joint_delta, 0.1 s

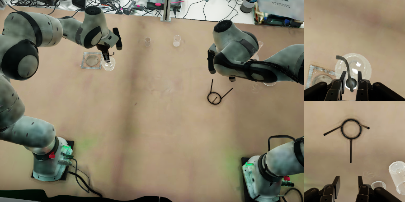R joints 21 -2 13 -129 -19 110 -49, 406 -345 233, -4 -39 -92, 100 2 -5, 36. L joints -9 12 -14 -127 4 140 45, 512 321 140, -1 0 -100, -93 -36 1, 24. Camera -230 22 1211, 43 2 -90, 9 -100 2

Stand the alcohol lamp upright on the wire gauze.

R500500500500500500500499 L523510515520500492538477
